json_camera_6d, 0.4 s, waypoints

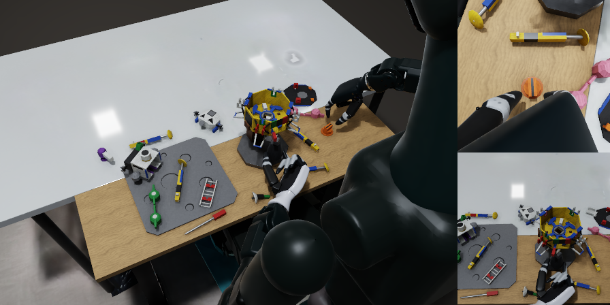R 327 -103 1183, -35 76 55, -63 -63 46, 28, tips -29 56 214, -22 101 207, -28 67 143, -46 80 131, -69 89 130. L 134 -1 1068, -23 -78 58, 95 -6 30, 42, tips 5 60 219, 0 122 214, 16 73 153, 34 84 140, 58 94 142. Camera 901, 0 -63 -78
{"right": {"position": [0.327, -0.103, 1.183], "rotation": [-0.696, 0.183, -0.695, -0.627, -0.627, 0.463], "gripper": 0.028, "thumb": [-0.029, 0.056, 0.214], "index": [-0.022, 0.101, 0.207], "middle": [-0.028, 0.067, 0.143], "ring": [-0.046, 0.080, 0.131], "little": [-0.069, 0.089, 0.130]}, "left": {"position": [0.134, -0.001, 1.068], "rotation": [0.202, -0.622, -0.756, 0.952, -0.057, 0.302], "gripper": 0.042, "thumb": [0.005, 0.060, 0.219], "index": [0.000, 0.122, 0.214], "middle": [0.016, 0.073, 0.153], "ring": [0.034, 0.084, 0.140], "little": [0.058, 0.094, 0.142]}}

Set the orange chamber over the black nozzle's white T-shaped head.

{"right": {"position": [0.327, -0.103, 1.183], "rotation": [-0.696, 0.184, -0.694, -0.627, -0.627, 0.462], "gripper": 0.025, "thumb": [-0.029, 0.056, 0.215], "index": [-0.022, 0.101, 0.208], "middle": [-0.028, 0.067, 0.143], "ring": [-0.046, 0.080, 0.131], "little": [-0.069, 0.089, 0.130]}, "left": {"position": [0.122, -0.030, 1.087], "rotation": [0.202, -0.616, -0.762, 0.950, -0.067, 0.306], "gripper": 0.000, "thumb": [0.005, 0.060, 0.219], "index": [0.000, 0.122, 0.214], "middle": [0.016, 0.073, 0.153], "ring": [0.034, 0.084, 0.140], "little": [0.058, 0.094, 0.142]}}
